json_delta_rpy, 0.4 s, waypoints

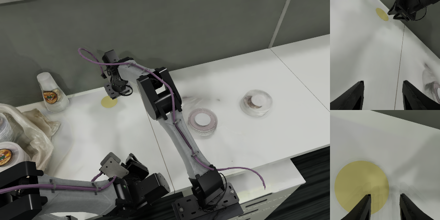R 559 -27 33, 36 19 -91, 31 -95 -7, 30. L 174 -1 126, 92 -8 -39, 20 -75 63, 40. Camera -221 4 855, 60 -20 -78, -32 -95 0

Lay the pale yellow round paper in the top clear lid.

{"right": {"position": {"x": 2.1, "y": 0.2, "z": -16.2}, "rotation": {"roll": 0.0, "pitch": -0.2, "yaw": 0.0}}, "left": {"position": {"x": 0.1, "y": 0.2, "z": 0.2}}}
